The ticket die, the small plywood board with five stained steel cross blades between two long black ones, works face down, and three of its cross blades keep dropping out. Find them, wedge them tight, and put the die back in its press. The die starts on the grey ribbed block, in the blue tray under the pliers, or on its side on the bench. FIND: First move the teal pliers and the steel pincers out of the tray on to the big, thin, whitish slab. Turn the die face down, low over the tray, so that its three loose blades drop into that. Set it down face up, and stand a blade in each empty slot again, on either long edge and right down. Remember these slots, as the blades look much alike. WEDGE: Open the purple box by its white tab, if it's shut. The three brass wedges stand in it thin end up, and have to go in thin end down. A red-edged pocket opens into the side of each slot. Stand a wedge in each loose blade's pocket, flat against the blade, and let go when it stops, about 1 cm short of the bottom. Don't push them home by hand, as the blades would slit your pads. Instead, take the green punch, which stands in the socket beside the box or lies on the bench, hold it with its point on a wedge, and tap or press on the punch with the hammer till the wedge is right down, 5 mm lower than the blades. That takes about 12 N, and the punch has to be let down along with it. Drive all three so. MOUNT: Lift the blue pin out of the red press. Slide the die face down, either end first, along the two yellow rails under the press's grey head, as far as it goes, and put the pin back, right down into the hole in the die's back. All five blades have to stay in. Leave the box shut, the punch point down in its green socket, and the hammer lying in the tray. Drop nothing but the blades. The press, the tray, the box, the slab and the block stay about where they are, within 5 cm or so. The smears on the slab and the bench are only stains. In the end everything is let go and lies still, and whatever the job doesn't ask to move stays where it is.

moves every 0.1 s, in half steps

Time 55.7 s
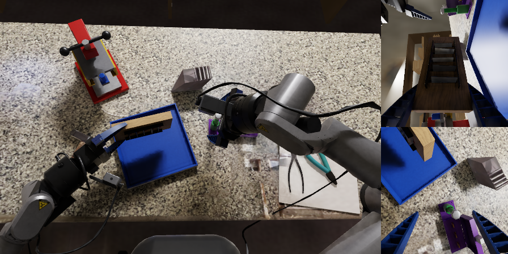C570 R530678319467590528532482593097e598614254 L464681313571507570486599504080e387683205

R580498494488520507500 L496496500558504552490
R580498496488520507500 L498498500550504546490
R578498494488518507500 L498500500548504547490
R576500494488518505500e524512472 L500500500548504547490
R570500495490518505500e520512476 L500500500548504549490
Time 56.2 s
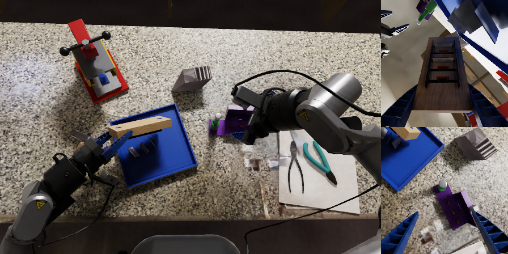C570 R548676318465590527547492588097e605614245 L464681313571507570447571547080e392688203

R560500494490514505500 L502498500548504547490
R554502494490512505500 L502498500547506545490
R542502495492510505500 L502498500539504539490
R534504494494508502500 L500498500532502532490
R524504494496504500500 L502496498524504522490e512510499
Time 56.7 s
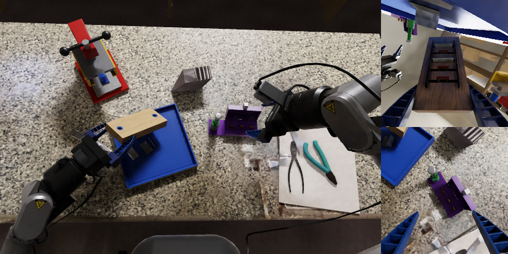C570 R558675318464590526555498583097e608615242 L464681313571507570431527567080e395690203

R520506495496504500500 L502498498513502513490
R512506493 L500498500506500506490
R506506494
R501506492
R502508494
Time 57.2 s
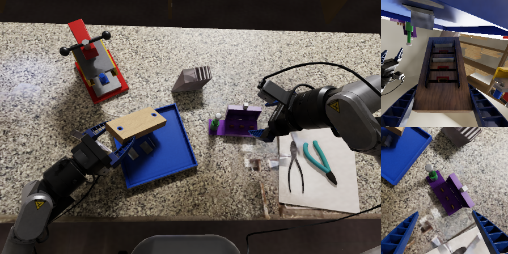C570 R560675318464590526557499582097e608615241 L464681313571507570430521569080e396692203

R502506494
R502506494
R502506494
R502506494
R502506494
R502506496
R502506496
R500504496
R500502498
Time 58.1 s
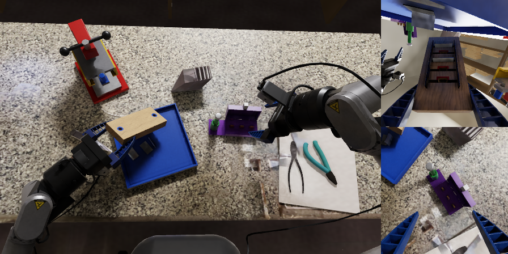C570 R560675318464590525556499583097e608615241 L464681313571507570431521569080e396691203

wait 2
L500500500491500491490
L500500500481498481490
L498502502466496468490
L500502500457496459490
L502502500455496455490
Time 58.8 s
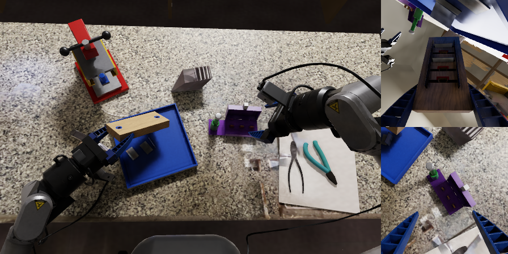C570 R560675317464590525556500583097e608615241 L464681313571506570439556556080e394690203

L502502500452496453490
L502502500450496452490
L502502498450496452490
L502502498452496453490
L500502500452496453490e498498500
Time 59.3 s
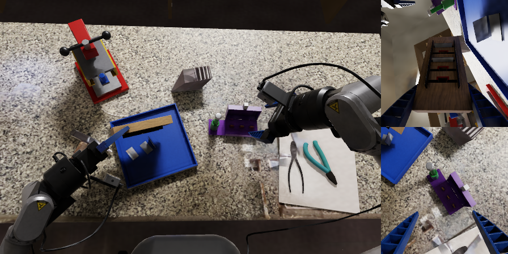C570 R560675317464590525556500583097e609615241 L464681313571506570469592523080e392688203

L502502500450498454490e498498502
L502502500450498454490
L524508494449502458490
L549518486447508460490
L586528474452522471490
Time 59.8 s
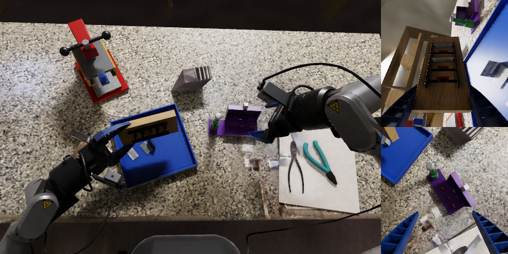C570 R560675317464590525556500583097e609615241 L471683311576510564512595471080e390686207

L610536468458532479490
L618538463459532487490
L617536461457530491490
L617532453454528499490
L615532449448524502490e538510585
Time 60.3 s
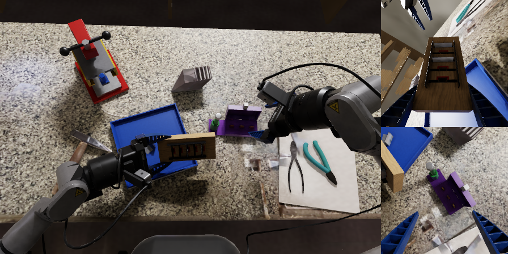C570 R560675317464590525556500583097e609615241 L500693300591523536509572431080e395687226

L614524441444522508490e553512588
L612522440439518513490
L612518440441518514490
L612520438439518515490
L602522440441518514490
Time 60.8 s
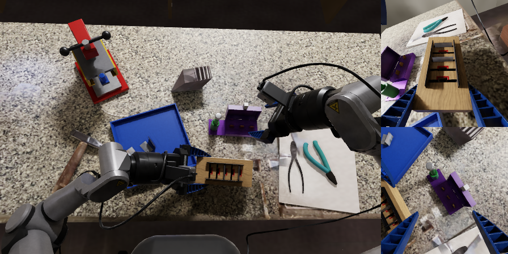C570 R560675317464590525556500583097e609615241 L528699284590544501490522403080e412689248

L594522445447516512490
L562536467467510508490
L531550484484506505490
L508550495492500503490
L504536498e509518481
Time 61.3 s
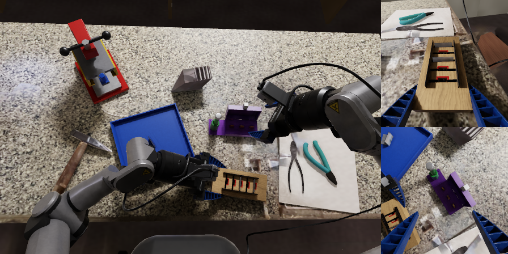C570 R560675317464590525556500583097e609615241 L538709278587547485483500401080e424690253

L500520500
L500508502
L498504502
L498504502
L498504502
L498504502
L498504502
L498504502
L498504502
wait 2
L500502500500500500514
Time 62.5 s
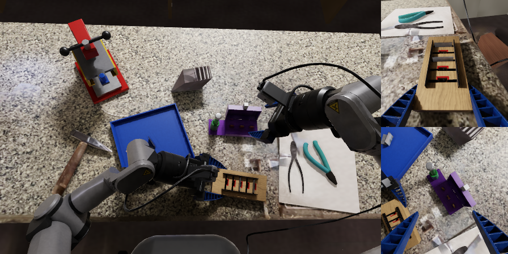C570 R560675317464590525556500583097e609615241 L539710278587547485484500401080e425691252

L500502500500500500512
L500500500500500500511
hold
hold
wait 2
L496480500
